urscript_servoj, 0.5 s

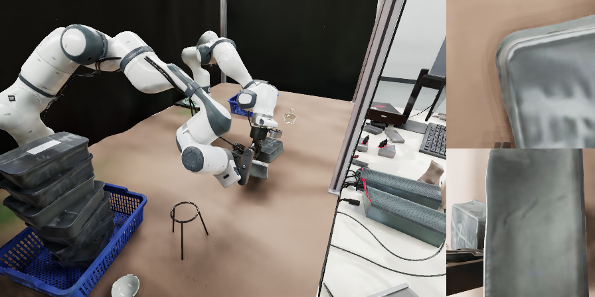R joints 43 48 -30 -96 100 113 -45, 631 -131 99, 5 85 -52, 2 -52 -85, 68. L joints -43 64 9 -63 -40 137 -16, 628 -18 26, 2 -43 -90, 5 -90 43, 0. Camera 948 -853 630, -42 75 -51, 87 49 0
servoj([0.7552, 0.8310, -0.5213, -1.6830, 1.7408, 1.9715, -0.7904]) # right
rq_move(58) # right
servoj([-0.7512, 1.1102, 0.1579, -1.0947, -0.7002, 2.3842, -0.2717]) # left
rq_move(255) # left

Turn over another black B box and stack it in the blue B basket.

servoj([0.7602, 0.8242, -0.5226, -1.6949, 1.7407, 1.9715, -0.7904]) # right
servoj([-0.7522, 1.1106, 0.1596, -1.0948, -0.6915, 2.3831, -0.2755]) # left
